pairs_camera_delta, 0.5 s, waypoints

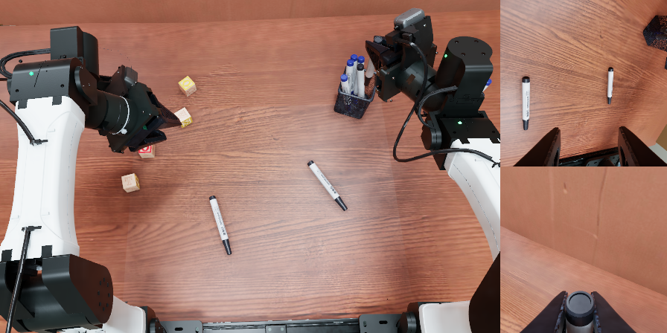R 219 -210 733, -47 -67 57, 86 -50 12, 14. L -142 -66 715, 56 11 82, 71 -57 -41, 35. Camera 896, -3 -35 -94

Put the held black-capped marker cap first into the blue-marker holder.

R: position x=+20 y=-23 z=+51 rotation rx=-3.7 ry=+2.2 rz=+7.2 grip=-5 | L: position x=-146 y=+61 z=+22 rotation rx=+27.6 ry=-33.4 rz=+24.9 grip=+1
